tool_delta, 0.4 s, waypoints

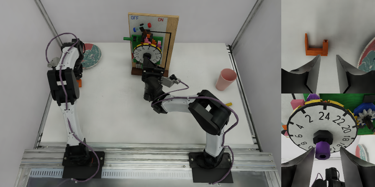R 22 722 584, 11 -1 99, -5 100 2, 54. L -385 905 637, -50 86 -1, -15 -8 98, 32. Camera 962, -1 87 50, 100 1 0

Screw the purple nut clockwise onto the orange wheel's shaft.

R501490502500501403501 L500500500500500500499
